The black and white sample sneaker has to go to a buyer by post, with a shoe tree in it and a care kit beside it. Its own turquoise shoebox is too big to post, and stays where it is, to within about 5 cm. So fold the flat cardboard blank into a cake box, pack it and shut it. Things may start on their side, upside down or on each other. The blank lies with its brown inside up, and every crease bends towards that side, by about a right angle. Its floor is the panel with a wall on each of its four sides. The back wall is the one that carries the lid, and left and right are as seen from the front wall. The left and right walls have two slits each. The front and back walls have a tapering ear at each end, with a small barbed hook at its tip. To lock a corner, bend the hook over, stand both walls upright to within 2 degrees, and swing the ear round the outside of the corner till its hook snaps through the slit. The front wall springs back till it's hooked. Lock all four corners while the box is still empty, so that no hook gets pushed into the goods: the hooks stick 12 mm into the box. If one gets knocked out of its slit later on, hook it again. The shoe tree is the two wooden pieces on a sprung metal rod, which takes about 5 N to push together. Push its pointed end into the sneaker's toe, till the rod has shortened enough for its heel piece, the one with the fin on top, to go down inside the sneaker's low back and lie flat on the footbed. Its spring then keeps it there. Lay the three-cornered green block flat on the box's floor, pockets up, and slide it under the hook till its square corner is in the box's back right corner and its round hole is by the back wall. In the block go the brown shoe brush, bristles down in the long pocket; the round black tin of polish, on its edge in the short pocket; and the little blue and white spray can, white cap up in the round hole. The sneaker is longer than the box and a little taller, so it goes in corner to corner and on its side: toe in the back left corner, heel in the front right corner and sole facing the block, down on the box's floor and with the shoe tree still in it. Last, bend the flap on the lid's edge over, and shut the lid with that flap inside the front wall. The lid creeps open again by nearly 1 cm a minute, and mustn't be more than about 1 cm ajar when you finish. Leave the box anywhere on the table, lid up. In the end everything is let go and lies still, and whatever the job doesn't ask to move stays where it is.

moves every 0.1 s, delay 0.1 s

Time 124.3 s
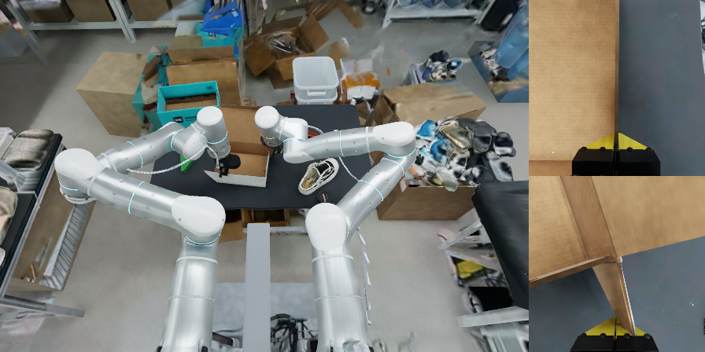C558 R514799482515594531542466584000e614692407 L445794442500600499487499401002e357671363

R498499501 L499502499
R499499500 L499502499
L499502499
L499502499
L499502499
L499502499
L499502499
L499502499
L499502499
L499502499
L499502499
L499502499
L499502499
R503500501500493500500 L499502499
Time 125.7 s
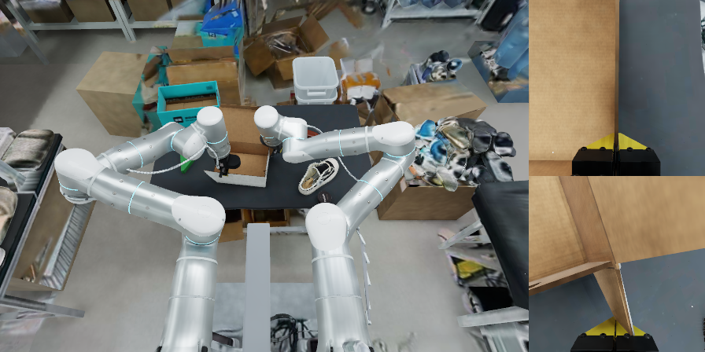C558 R514799482515594531542466584000e614692407 L445794442500600499487499401002e357671363

R506500502500485500500 L499502499
R509501503500483500500 L499502499
R509503504500483499500 L499502499
R507504505500484499500 L499502499
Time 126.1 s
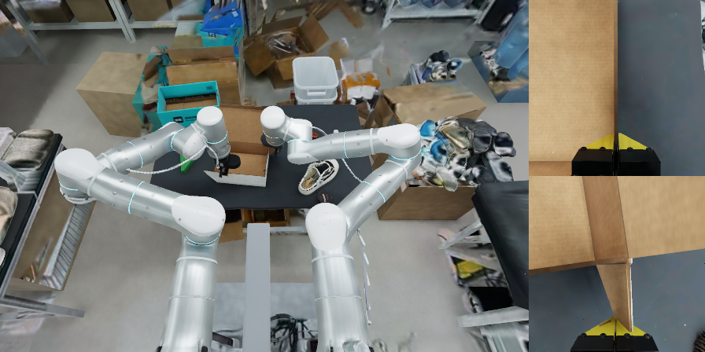C558 R513798484508594534522465591000e617691403 L445794442501600499487499401003e357671363

R505504504499484500500 L499502499
R503503501499483500500 L499502499
R501503500500484500500 L499502499
R500503495500491500500 L499502499
